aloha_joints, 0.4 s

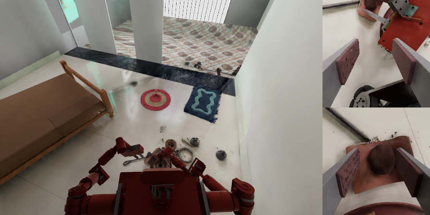R joints 144 -114 -140 -26 35 50 -12, 437 100 29, 31 41 -86, 79 -62 -1, 43. L joints -119 -83 138 -111 -43 103 -65, 370 159 196, -1 -38 -92, 1 -92 38, 41. Camera -102 21 1324, 67 -4 -74, -3 -100 2
[-2.075, -1.442, 2.404, -1.943, -0.744, 1.798, -1.136, 0.43, 2.521, -1.987, -2.448, -0.448, 0.619, 0.868, -0.205, 0.46]

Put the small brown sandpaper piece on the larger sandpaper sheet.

[-2.075, -1.442, 2.404, -1.943, -0.744, 1.798, -1.136, 0.43, 2.501, -1.881, -2.431, -0.830, 0.557, 1.140, -0.072, 0.45]
